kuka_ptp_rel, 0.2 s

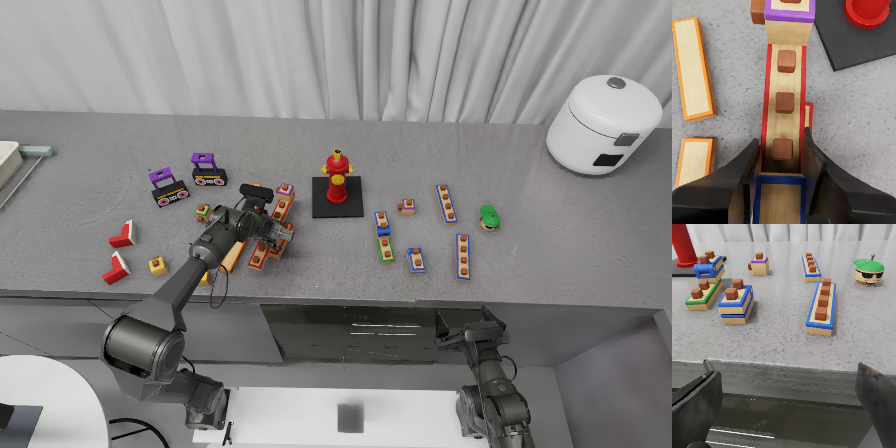R joints 8 -1 2 2 21 0, 176 -266 31, 94 14 -32, 15 -99 -2, 100. L joints -18 83 -65 -1 42 0, 362 179 80, 52 -16 -84, -29 -96 0, 31. Camera -145 11 870, 55 1 -83, 3 -100 0

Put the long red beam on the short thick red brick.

L: PTP_REL {A1 -0.40, A2 0.30, A3 -0.05, A4 -0.77, A5 0.04, A6 0.77}
L: GRIP(0.0)
